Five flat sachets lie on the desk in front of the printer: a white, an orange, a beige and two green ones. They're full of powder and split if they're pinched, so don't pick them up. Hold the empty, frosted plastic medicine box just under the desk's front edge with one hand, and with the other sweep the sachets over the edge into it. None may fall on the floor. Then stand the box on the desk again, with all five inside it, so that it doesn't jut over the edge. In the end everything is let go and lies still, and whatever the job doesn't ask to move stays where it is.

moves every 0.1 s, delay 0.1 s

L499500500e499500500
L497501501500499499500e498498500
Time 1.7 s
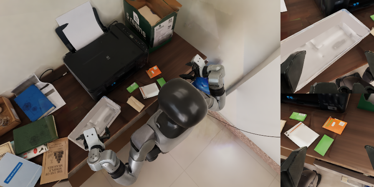C566 R559680367429557541551503586082e597679319 L451685287480558579596495528082e489683238

L493502501500498498500e495497499
L490503503500497496500e492494499
L487504503500496494500e490492499
L484506504500495493500e488491499
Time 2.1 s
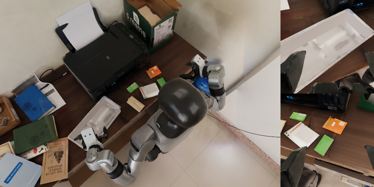C566 R559680367429557541551503586082e597679319 L448686287479559578595492531082e487682238

L482508503499493492500e487490500
L481510503498492491500e486488500
L481512501496491490500e485486500
L481513499495490489500e485485501
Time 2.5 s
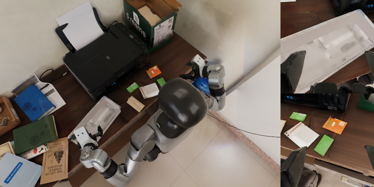C566 R559680367429557541551503586082e597679319 L441690287478563574590485540082e483678237

L481514497494489489500e485484502
L481514494493488489500e485483502
L482515491491487490500e486482503
L483513489490486490500e486482504
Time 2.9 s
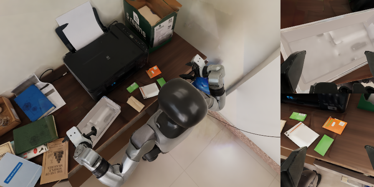C566 R559680367429557541551503586082e597679319 L433696285476574563580478556082e477671238

L485512487489486491500e487482504
L487510485489486492500e488482505
L488508483489487493500e490483504
L490504483489488494500e490483505
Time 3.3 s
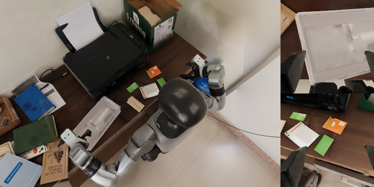C566 R559680367429557541551503586082e597679319 L429700279475584548568480570082e473666239

L491501483489489495500e491484505
L492500484491490496500e493486505
L493498486492491497500e494488504
L494497489494492498500e496490504
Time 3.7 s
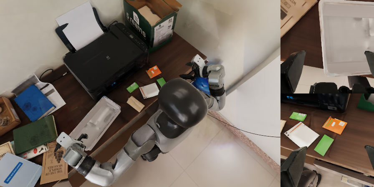C566 R559680367429557541551503586082e597679319 L426702273475591532557487581082e470661240

L496496493496495499500e497492503
L497496496498497500500e498494502
L498495500e499496501
L498495502
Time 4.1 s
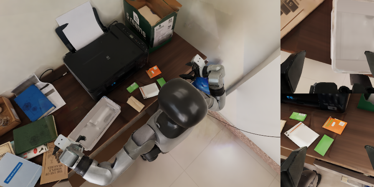C566 R559680367429557541551503586082e597679319 L425702269476594525551491585082e469658241

L498495503
L498495502
L498495502
L498496502
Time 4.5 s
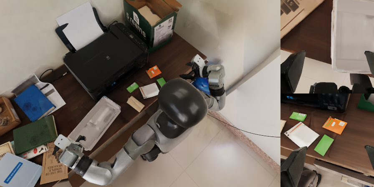C566 R559680367429557541551503586082e597679319 L425702269475594525551491585082e469658241

L498497502
L499498501
hold
hold
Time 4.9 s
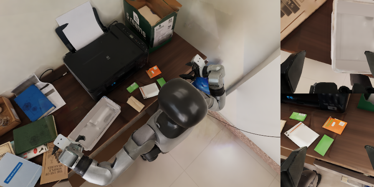C566 R559680367429557541551503586082e597679319 L425701270475593525551491585082e469658241

hold
hold
L498506502500500500460
L497511503500500500460
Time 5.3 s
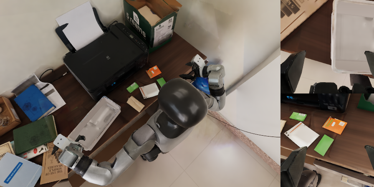C566 R559680367429557541551503586082e597679319 L425701270474593525551491585068e469658241

L496516504499500500471
L496518502499500499490e499497502
L496519502e498496502
L496519502
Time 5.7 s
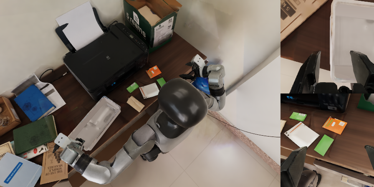C566 R559680367429557541551503586082e597679319 L423706271474594525552492585040e468658242

L497517505
L496517504500500500486
L497518501498499500486
L497518501498499500493
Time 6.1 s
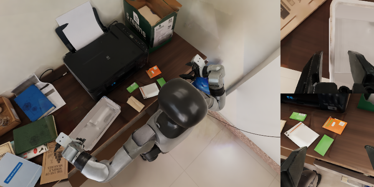C566 R559680367429557541551503586082e597679319 L422711274475593527552489585027e467659244

L497516500
L497515499
L497514499
L498512500
